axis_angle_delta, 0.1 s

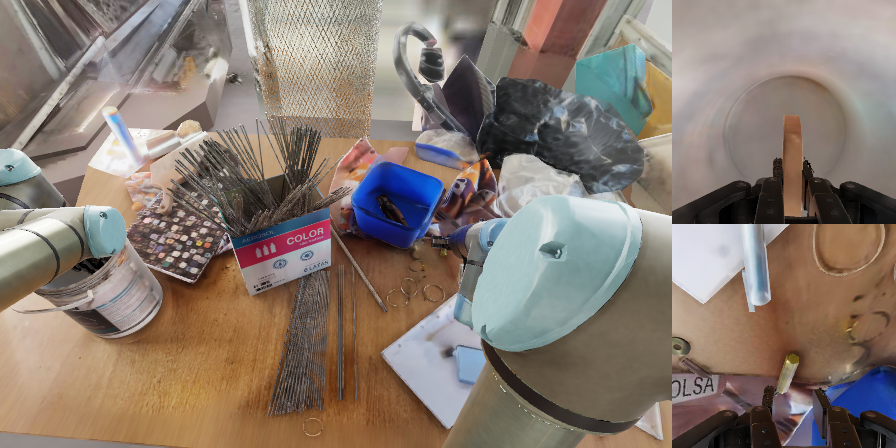R 601 -290 66, 58 3 -82, -1 100 3, 34. L 420 497 118, 0 1 -100, 0 100 1, 16. Camera 54 -40 789, 63 5 -77, 7 -100 0

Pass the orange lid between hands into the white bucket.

right position: 0.0 0.0 0.0; rotation: 0.53 -0.52 0.67 0.1; gripper: 3.4
left position: -0.1 -0.1 -0.9; rotation: 0.00 0.97 -0.25 0.1; gripper: 0.0
